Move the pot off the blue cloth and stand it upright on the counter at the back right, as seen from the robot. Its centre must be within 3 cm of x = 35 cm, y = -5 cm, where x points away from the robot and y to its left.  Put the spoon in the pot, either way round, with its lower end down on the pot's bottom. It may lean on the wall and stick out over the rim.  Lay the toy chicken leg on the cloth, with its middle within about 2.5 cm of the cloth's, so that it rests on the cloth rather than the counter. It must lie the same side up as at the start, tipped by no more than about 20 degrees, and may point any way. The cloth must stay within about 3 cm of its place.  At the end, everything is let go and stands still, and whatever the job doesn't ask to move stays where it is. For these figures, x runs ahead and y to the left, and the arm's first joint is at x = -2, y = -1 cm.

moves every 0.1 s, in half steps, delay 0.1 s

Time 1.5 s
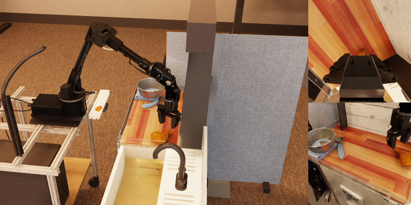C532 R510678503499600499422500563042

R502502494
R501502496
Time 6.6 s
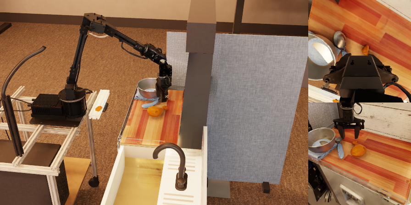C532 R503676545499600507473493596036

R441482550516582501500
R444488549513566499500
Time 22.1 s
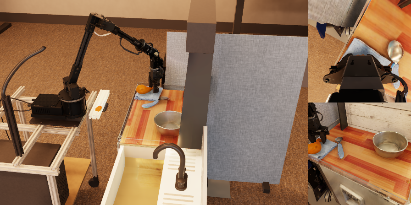C532 R497685575500600500462500592031

hold
hold
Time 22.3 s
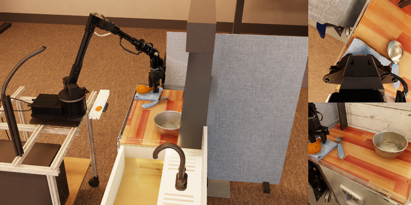C532 R497685575500600500462500592032

hold
hold
hold
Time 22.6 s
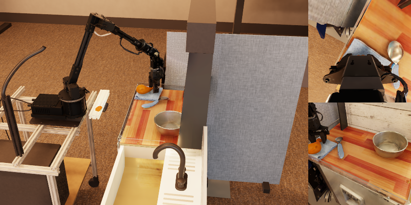C532 R498685575500600500462500592032

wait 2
R498478499
R499454497
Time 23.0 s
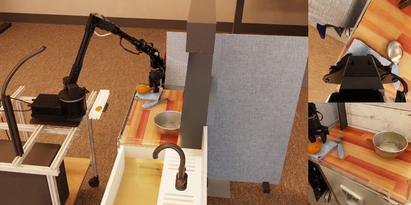C532 R498685575500600500462500592032

R497424479503494495509
R493406460507486490509
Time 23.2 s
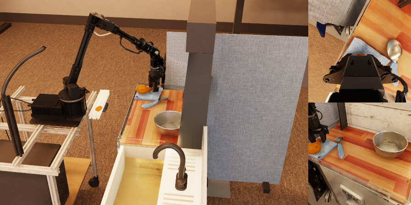C532 R497680575500600500461500592036

R485426416511478483505
R475464381511476483500
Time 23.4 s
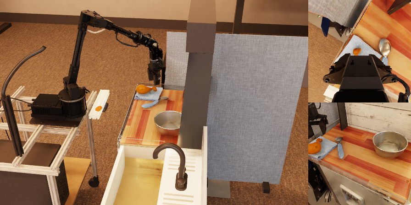C532 R497673570504600502453500588040

R478510383511482483500
R483540401511484483500
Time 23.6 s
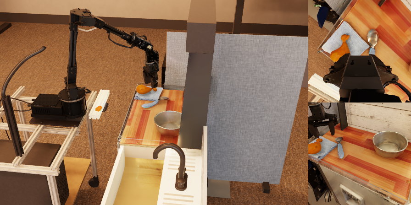C532 R495671558509599506444500583041

R484558440508490491500
R490562472506496494500
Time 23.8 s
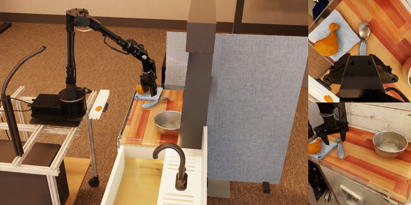C532 R494676550514598510438501578041

R494540491
R489518498
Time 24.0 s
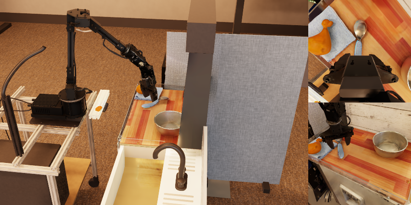C532 R494680548519597513436502577041

R496504499
hold
